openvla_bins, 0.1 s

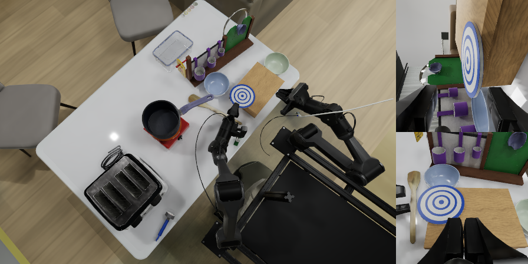R 346 -162 980, -60 -44 67, 66 -74 11, 0. L 171 -108 1093, 40 -83 38, -8 38 92, 49. Camera 1154, 0 -25 -97

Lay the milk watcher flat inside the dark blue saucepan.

128 128 128 128 128 128 0 130 125 130 127 128 128 146
